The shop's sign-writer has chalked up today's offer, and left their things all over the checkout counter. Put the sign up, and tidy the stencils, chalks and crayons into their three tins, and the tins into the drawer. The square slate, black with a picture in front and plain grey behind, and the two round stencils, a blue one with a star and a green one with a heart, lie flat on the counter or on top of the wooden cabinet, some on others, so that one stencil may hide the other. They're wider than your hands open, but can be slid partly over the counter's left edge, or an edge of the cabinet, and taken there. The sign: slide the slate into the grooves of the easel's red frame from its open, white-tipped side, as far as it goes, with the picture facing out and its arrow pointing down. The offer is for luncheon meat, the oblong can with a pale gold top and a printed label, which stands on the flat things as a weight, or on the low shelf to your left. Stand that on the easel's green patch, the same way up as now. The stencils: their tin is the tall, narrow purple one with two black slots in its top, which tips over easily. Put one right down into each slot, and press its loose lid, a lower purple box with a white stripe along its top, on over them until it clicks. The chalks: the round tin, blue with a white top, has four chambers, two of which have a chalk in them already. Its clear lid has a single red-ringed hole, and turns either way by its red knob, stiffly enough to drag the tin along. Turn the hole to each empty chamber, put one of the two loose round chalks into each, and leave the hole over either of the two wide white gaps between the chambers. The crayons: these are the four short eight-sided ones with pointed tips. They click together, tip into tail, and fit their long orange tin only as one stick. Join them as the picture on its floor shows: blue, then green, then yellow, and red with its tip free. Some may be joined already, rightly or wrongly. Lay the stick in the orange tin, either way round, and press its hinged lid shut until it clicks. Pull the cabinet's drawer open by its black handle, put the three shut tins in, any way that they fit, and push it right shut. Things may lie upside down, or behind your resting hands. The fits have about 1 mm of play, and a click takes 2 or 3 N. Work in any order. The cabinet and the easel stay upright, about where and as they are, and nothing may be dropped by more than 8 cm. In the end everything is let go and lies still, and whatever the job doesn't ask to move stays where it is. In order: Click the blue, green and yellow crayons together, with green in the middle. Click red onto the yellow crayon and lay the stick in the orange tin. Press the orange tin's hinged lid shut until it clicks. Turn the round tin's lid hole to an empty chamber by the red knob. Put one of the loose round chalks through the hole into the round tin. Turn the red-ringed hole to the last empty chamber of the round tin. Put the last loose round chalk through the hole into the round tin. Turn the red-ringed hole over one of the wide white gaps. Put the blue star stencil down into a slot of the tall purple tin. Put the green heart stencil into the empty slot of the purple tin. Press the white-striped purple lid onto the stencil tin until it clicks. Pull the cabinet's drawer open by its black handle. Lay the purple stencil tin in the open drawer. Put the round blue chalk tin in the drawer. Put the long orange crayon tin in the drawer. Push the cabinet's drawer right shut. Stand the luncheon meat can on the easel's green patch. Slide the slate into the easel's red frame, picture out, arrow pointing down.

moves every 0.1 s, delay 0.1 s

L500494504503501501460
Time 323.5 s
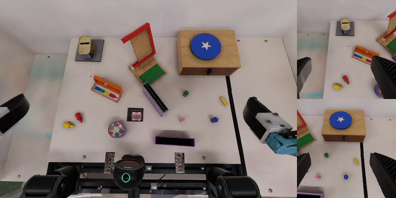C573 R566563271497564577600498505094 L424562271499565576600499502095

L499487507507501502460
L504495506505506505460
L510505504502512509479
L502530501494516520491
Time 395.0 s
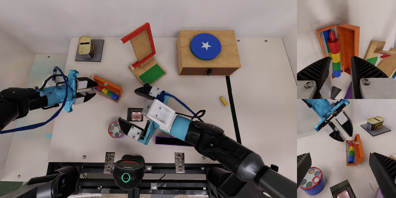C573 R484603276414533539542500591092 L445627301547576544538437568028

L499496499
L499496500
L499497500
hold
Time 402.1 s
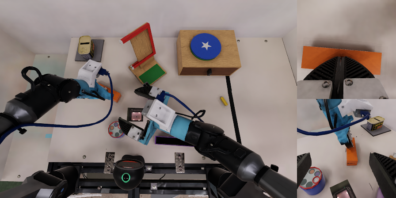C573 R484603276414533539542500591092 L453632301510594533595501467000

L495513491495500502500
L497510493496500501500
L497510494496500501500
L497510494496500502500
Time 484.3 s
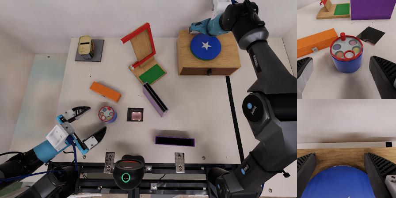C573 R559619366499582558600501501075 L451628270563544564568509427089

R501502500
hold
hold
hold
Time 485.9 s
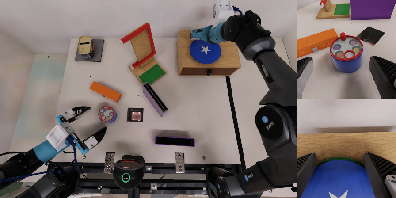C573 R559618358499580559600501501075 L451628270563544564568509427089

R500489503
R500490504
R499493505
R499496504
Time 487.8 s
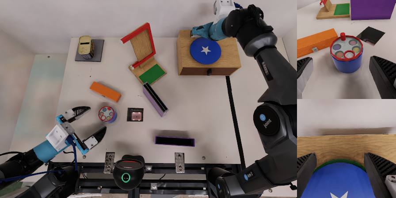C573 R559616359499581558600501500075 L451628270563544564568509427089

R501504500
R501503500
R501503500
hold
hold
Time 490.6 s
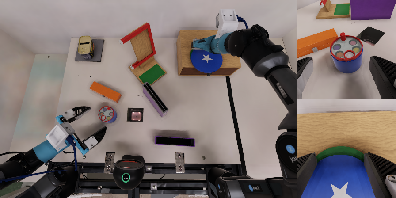C573 R559616346499580560600501501075 L451628270563544564568509427089

R501504497
R500504498
R500504498
R500503499
R501503499
R500503499
R500503499
R500503499
R500502499
R500502499
R500502499
R500502499
R500502499
R500502499
R500502496
R500502492
R500502489
R500502488
R500502491
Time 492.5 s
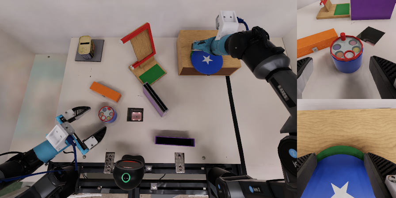C573 R559616343499580560600500501075 L451628270563544564568509427089

R500502495
R500503498
R500503499
R500502499
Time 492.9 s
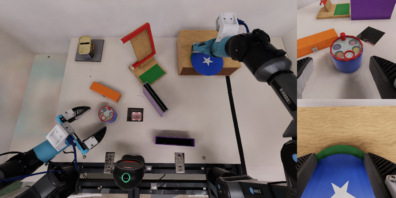C573 R559616342499580560600500501075 L451628270563544564568509427089

R500502499
R500503499
R500502499
R500492503501501501500
R500482507
R500475509
R499468513503501502500
R498470515506501502500
R498471517508501503500
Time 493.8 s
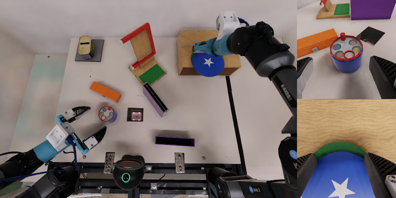C573 R560616340501585552600498501075 L451628270563544564568509427089

R497472519510501503500
R497473519511501503500
R497473519511501504500
R497472519511501504500
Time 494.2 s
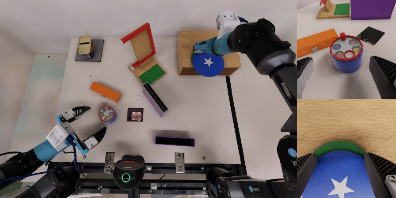C573 R560615340501586551600498501075 L451628270563544564568509427089

R496475517510501503500
R498481512508501502500
R500488507505501501500
R501493503
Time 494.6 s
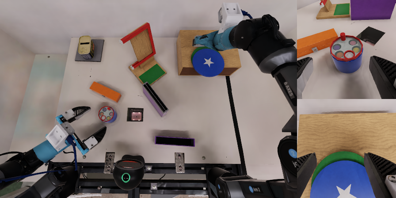C573 R558610344499582557600501501075 L451628270563544564568509427089

R500497501
hold
hold
hold
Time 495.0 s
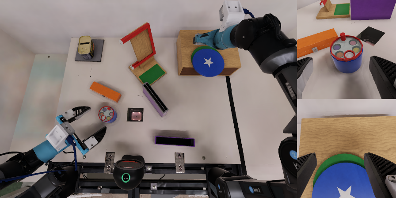C573 R558609344498581559600501501075 L451628270563544564568509427089

R500495490504505506461
R500491479507510512461
R500493473509515518474
R500497473510517521493
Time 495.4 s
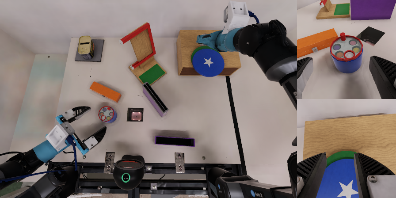C573 R558605340496576565599511493037 L451628270563544564568509427089

R500501475510518522500
R501501477510519523500
R501501478510519523500
R502502478510519523500
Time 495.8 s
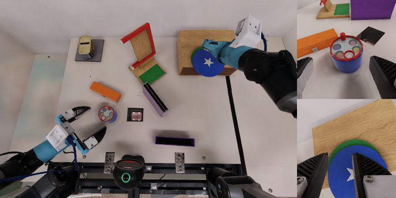C573 R558604333493568573592533478036 L451628270563544564568509427089

R502503478511518523500
R502504478511518524500
R502504478511518524500
R502504478510517524500
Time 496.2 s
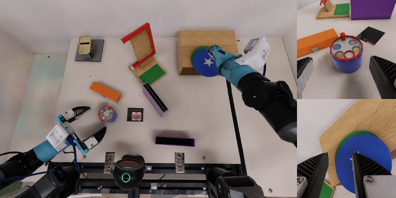C573 R560602325494554584570562465036 L451628270563544564568509427089

R502505478510516524500
R500506478511516524500
R499508477511515524500
R500509476510515523500
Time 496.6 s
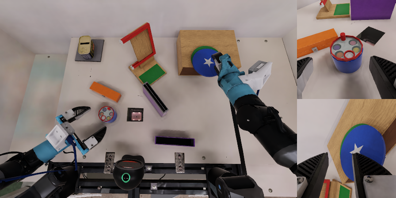C573 R560602319497543590547580463036 L451628270563544564568509427089

R501512476510515524500
R501514475510514525500
R501523476508515524500
R501531477506515524500
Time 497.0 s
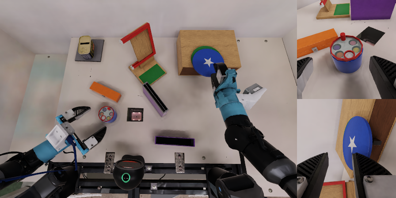C573 R560605311502530595513594470036 L451628270563544564568509427089

R500540487500512515500
R501545496494509507500
R500533500494504501500
R501520499495502499500
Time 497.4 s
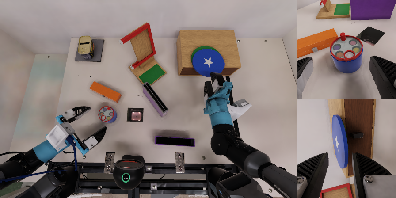C573 R560616309509532594496595468036 L451628270563544564568509427089

R501510499
R501507498
R500507498
R500506499
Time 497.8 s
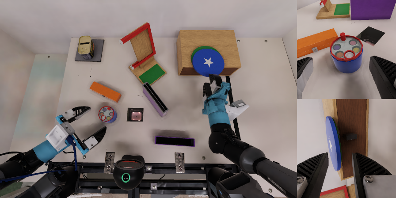C573 R560617309509533594495594467036 L451628270563544564568509427089

R500506499
R500504499
R500502499
hold
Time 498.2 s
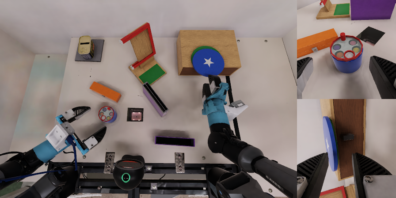C573 R560618309510534594496594466036 L451628270563544564568509427089

hold
R502501497
R504501494
R504501494
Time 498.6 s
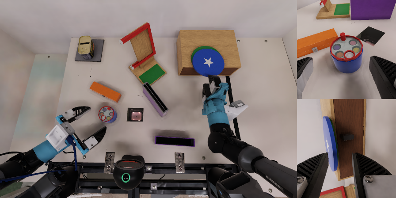C573 R560618309510534593497594466036 L451628270563544564568509427089

R502500495
R501498497
R500498498
R500499498
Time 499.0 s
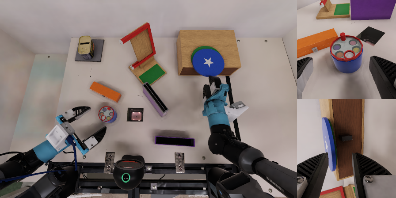C573 R561619308510534593497594466036 L451628270563544564568509427089

R500499498
hold
hold
hold
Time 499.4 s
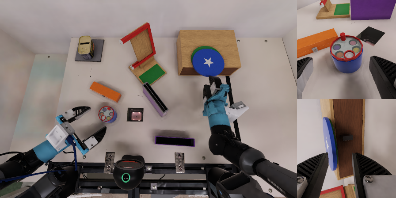C573 R561618307510534594497594466036 L451628270563544564568509427089

hold
hold
R500501508
R500501516
R500500523
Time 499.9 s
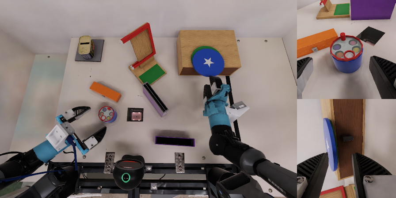C573 R561618309510534594497594466036 L451628270563544564568509427089

R500498527
R499499520
R498501512
R498502505
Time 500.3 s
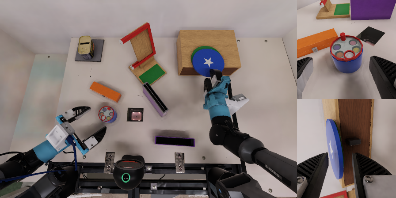C573 R562617314510533594497594467036 L451628270563544564568509427089

R498502504
R499502504
R499501504
R499501503
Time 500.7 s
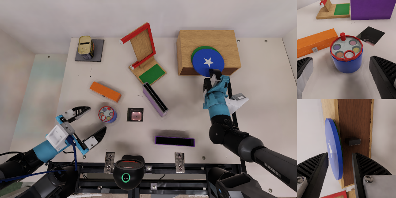C573 R561618315510534594497594466036 L451628270563544564568509427089

hold
hold
R499500500501500500464
R499500500501500500464
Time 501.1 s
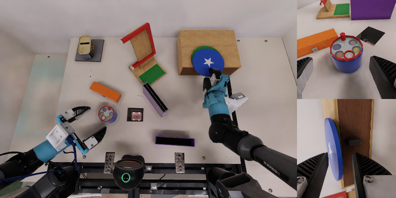C573 R561618315510534593497594466022 L451628270563544564568509427090

R500499500501500500478
R500502498499500500488
R500504498498500501489
R499504498498500500489
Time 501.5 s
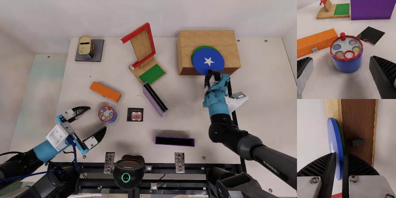C573 R561617316510532594497595468012 L451628270563544564568509427090

R499504498
R500504498
R501504498
R501504498
R501503498
R501503498
R500503498
R500503499
R500503499
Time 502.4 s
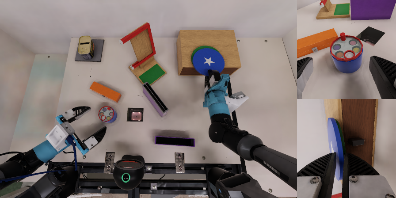C573 R561617316510532594497595468012 L451628270563544564568509427090

R500503499
R500503499
R500502499
R500502499
R500502499
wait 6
R500491499 L496497505502500501500
R500481499 L492494510504501502500
R500471500 L508489503508510505500
R500465502 L528485492510518507500
R500460504504500500490 L543465486517521510500
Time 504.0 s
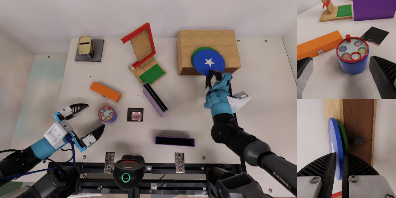C573 R561615314510537592496593463011 L451626272564543564564516425090

R501454506506500500490 L548447487523520510500
R491448502508492495490 L535439509510507498500
R481443497509483489491 L522439531493495485500
R467446489507472480493 L529462538478498483500
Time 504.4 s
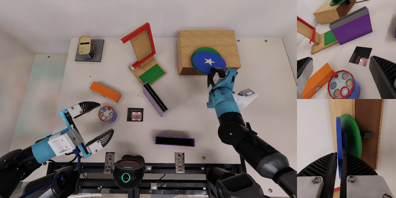C573 R557605312502539592501592461007 L466608272574536557547532418090

R458449484506465472494 L545486533472508486500
R457448484508462466494 L550507520477515492500
R459448485510462464494 L547515512483515497500
R461451486511462463494 L528511506491509499500
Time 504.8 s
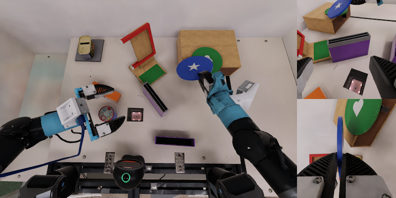C573 R542599303475547585544583467007 L480606280585539536538505407090

R462454486511462463494 L514506505496503500500
R463457486512462463494 L504503504
R464458486512462463494 L502502504
R466460487513463464494 L501502504
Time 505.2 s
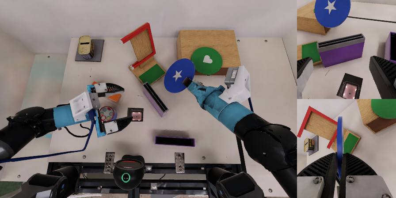C573 R527594294459560569582558499007 L484607280586540532534502406090

R467463488513463465494 L501502504
R469467489513465467494 L500501504
R470469490513466468494 L500501503
R474470495513471474494
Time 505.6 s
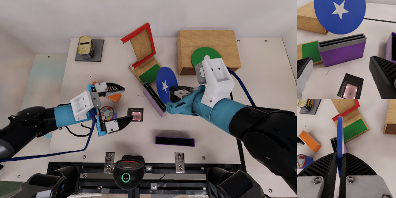C573 R517591284459575552589522539007 L484607281586540533535501406090

R477471498513475479494
R484473505512485489494
R490475510511493497494
R493475513510498503494
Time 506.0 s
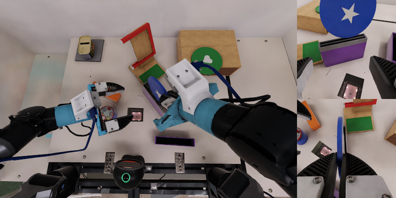C573 R513590280464582545581503558007 L484607281586540533535501406090

R493475515510499505494
R493474515510499506494
R493475515510500506494
R494478513509500505494
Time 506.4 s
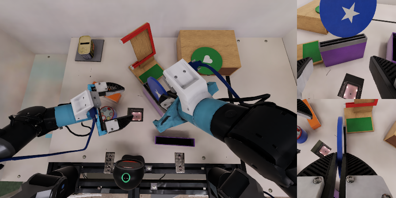C573 R512588281464581547580501560007 L484607281586540533535501406090

R496483510507501504494
R498489505504501503494
R499494502
R499497500
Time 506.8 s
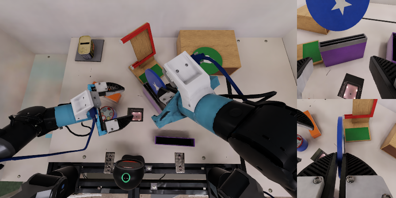C573 R511584284461577551580500560007 L484607281586540533535501406090

hold
hold
hold
R501507499
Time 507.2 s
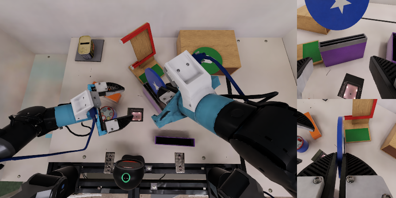C573 R511584284461576552580501560007 L484607281586540533535501406090

R501514499501499500494
R501517499
R501519498
R502517498
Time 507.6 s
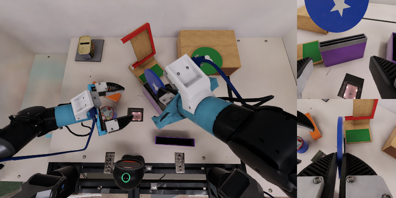C573 R511587284460575552580501560007 L484607281586540533535501406090

R502516499
R501513499
R501509499
R502507499
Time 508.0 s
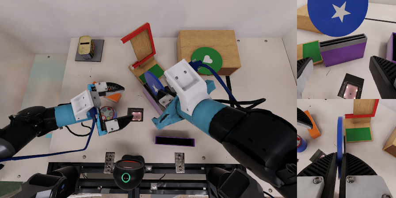C573 R511589284460575553580500560007 L484607281586540533535501406090

R502507498
R502507498
R502507498
R501505499
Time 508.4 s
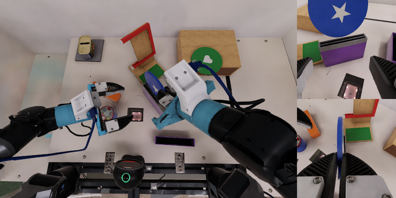C573 R511590283460575552580500560007 L484607281586540533535501406090

R501503499
hold
hold
hold
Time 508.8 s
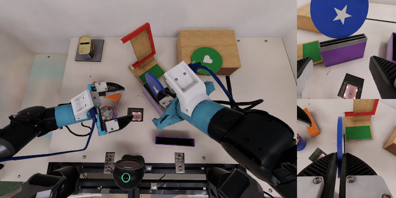C573 R511591283461576552580500560007 L484607281586540533535501406090

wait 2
R500501500
hold
R500502500
R501502501
R500502501
hold
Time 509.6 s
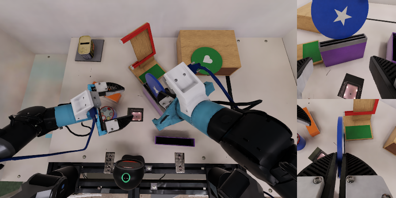C573 R512592283461576552580500560007 L484607281586540533535501406090

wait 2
R501502500
R501504500
R500506500
R500506500
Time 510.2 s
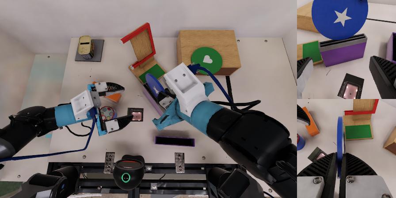C573 R512592283461576552580500560007 L484607281586540533535501406090

R500503501
hold
hold
hold
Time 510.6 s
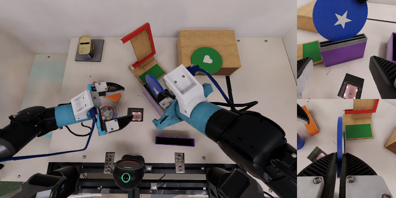C573 R512594283461576552580500560007 L484607281586540533535501406090

hold
R500507500
R500514500
R500520500
R500522500
R499522501
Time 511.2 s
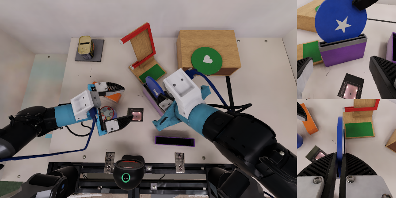C573 R512599283460576552580500560007 L484607281586540533535501406090

R499522501
R499523501
R499524501
R499524501
